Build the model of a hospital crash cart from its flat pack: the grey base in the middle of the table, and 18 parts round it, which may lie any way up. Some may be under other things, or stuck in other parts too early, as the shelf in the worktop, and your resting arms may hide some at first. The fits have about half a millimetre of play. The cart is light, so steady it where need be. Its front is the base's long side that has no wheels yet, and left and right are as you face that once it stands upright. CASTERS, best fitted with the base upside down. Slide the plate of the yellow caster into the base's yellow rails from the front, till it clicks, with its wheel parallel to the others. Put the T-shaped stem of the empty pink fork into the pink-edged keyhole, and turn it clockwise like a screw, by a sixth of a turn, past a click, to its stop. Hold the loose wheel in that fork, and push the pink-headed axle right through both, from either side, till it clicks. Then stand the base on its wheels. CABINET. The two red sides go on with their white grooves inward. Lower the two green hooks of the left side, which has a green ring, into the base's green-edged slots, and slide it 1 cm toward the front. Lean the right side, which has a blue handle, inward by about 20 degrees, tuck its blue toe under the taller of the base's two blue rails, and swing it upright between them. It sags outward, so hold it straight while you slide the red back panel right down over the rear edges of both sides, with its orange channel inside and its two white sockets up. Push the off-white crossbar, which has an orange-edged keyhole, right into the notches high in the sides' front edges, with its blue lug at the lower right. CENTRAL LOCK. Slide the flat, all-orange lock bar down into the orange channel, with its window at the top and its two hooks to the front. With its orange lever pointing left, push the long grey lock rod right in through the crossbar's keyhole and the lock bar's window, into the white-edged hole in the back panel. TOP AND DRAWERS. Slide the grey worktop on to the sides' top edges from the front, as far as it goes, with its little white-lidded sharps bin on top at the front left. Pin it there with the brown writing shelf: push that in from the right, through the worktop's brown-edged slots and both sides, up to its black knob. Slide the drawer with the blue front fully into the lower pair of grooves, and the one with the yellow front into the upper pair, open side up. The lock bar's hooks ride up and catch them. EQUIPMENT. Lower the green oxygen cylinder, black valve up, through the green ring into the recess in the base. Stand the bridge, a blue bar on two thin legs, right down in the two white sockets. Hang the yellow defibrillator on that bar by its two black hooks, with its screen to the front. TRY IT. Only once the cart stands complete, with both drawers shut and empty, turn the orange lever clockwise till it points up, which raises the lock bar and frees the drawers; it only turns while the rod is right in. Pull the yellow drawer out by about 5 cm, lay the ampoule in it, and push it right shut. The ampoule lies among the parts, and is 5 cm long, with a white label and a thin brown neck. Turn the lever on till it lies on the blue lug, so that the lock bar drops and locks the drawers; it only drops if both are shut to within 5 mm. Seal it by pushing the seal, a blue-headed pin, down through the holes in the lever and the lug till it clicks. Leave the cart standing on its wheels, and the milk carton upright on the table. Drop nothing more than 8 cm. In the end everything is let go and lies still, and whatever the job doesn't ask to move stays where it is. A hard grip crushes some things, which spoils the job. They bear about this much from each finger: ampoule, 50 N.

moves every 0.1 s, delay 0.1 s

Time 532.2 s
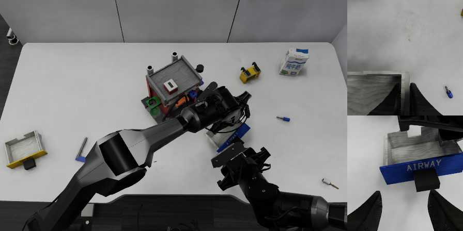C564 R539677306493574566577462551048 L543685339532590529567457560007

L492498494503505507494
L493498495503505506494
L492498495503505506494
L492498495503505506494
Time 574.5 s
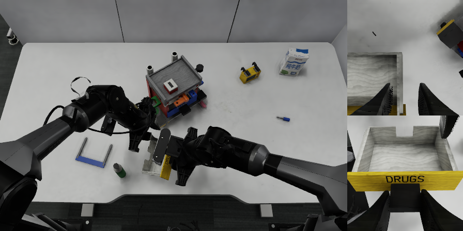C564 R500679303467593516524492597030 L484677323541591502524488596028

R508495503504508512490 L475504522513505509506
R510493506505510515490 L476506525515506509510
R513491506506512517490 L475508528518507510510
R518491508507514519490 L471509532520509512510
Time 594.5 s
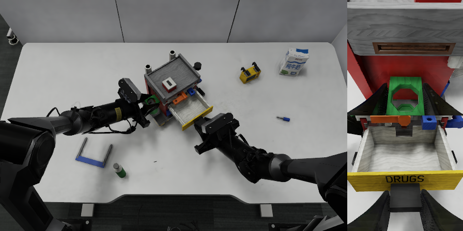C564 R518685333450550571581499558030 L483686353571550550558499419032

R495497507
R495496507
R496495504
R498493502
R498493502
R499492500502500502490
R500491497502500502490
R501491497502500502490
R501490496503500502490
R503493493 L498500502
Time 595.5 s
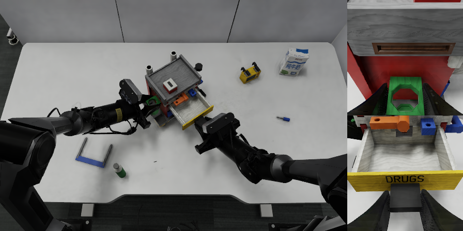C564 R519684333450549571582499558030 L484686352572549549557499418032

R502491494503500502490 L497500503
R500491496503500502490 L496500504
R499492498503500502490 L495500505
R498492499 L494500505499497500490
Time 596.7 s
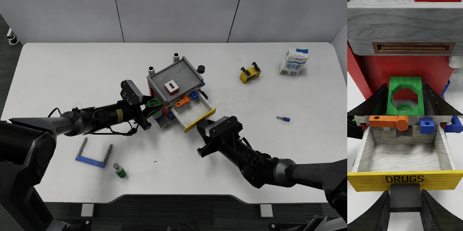C564 R520684331450549572582500557030 L485686351573549548555499417032

R499495502 L497500503
R499496501 L497500503
R499496501 L498500502
R499497501 L498501502
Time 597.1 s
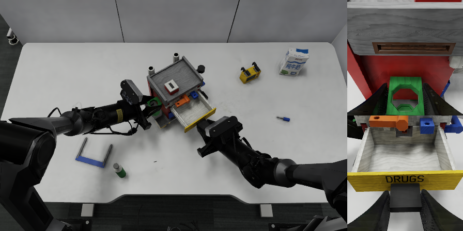C564 R520683331450549572582499557030 L485685351573549548555498417032

R499497501 L498501502
R499498501 L498501502
R499498501 L498501502
L498501501
L498500501
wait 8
R499499500
R499498499501500500490
R499497499501500501490
R498496499502500501490
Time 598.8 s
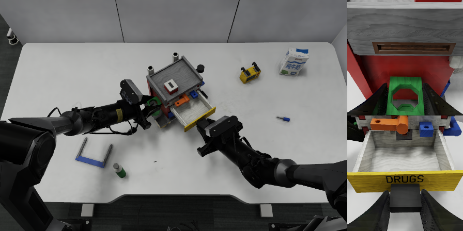C564 R520682331450547572582499557030 L485685352573549548556498417032

R498496499
R498495498503499502490
R499496499503499501490
R499497499
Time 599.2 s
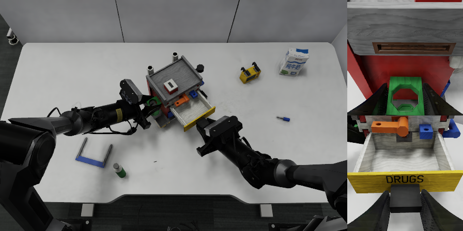C564 R520682331450546573582499557030 L485685352572549548556498417032

R499498498
R499499498
R500500498
R500500498
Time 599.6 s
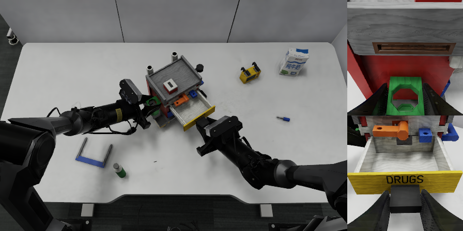C564 R519681332449544574582499557030 L484685352572550548556499417032

R500501498
R500501498
hold
R500502499
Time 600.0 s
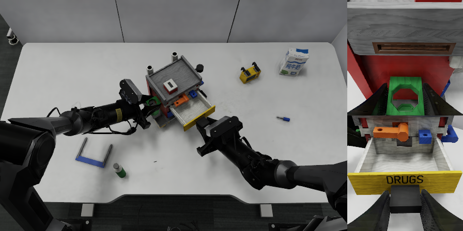C564 R519680332449544574582499557030 L484685352572550548556499417032

R499502499
R499502499
R500502499
R500503498500500501490
R500505498502500502490
R500506498503500503490
R500507498503500503490
R500507498503501503490
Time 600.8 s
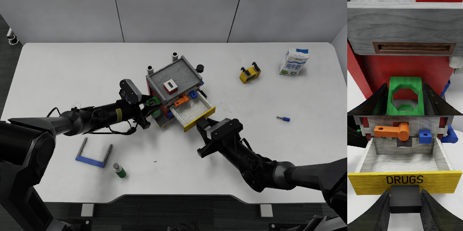C564 R520681331448541575582498557030 L484685352572550548556499417032

R501508498503501503490
R501508498503501504490
R502509498503501504490
R502509498503501504490
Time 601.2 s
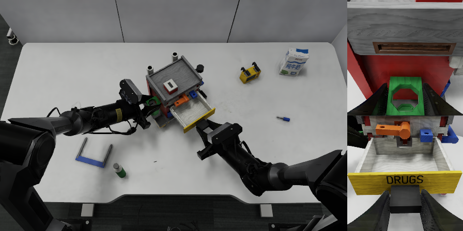C564 R519682331447535577582498557030 L484685352572550548556499417032

R503509498502501503490
R503507499
R503506499
R502505499
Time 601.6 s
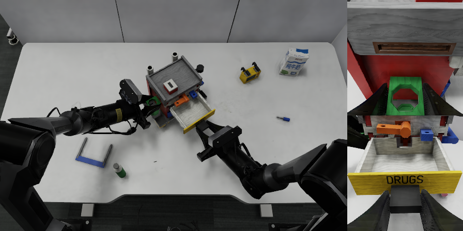C564 R519683330446531579582498557030 L484685352572550548556499417032

R503505499
R503505499
R503505499
R503504499
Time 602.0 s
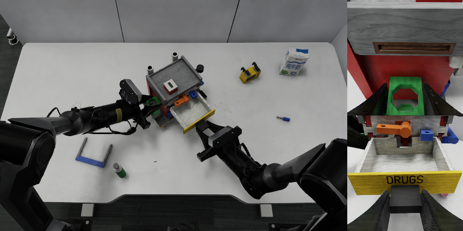C564 R519684330446530579582498557030 L484685352572550548556499417032

R502504499
R502503500
R502502500
R502502500
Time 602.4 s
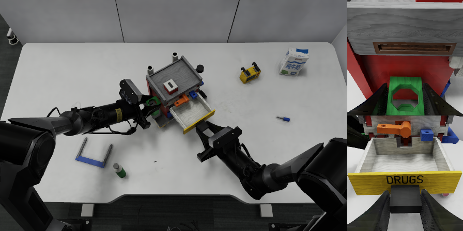C564 R519684330446530579582499557030 L484686352572550548556499417032

R502502500
R502502500
R502502500
R501502501
R501502501
R501502501
R501502500
R501502500
R500502500
R500502500
R500502500
R501502500
R501502500
R500502500
R500502500
R500502500498501499490
R500502500497502498490
R500502501496502498490
R500502501496501498490
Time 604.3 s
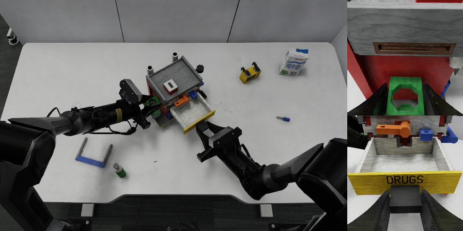C564 R519684330447530579583499556030 L484686352572550548556499417032

R500502500497500498490
R500503499
R500503499
R500503499
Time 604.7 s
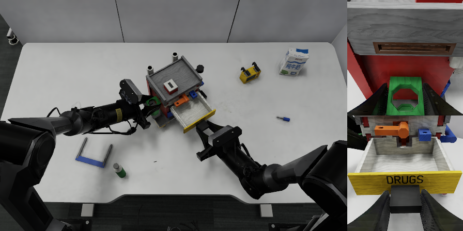C564 R519683330448532579583500555030 L484686352572550548556499417032

R500503499
R500503499
R501502500
hold
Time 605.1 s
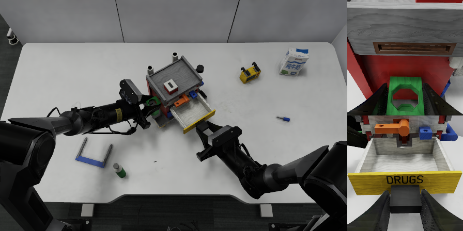C564 R519684330448533579583499556030 L484686352572550548556499417032

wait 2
R500499500
R500498501501500501490
R500498502
R499498503
R499498502
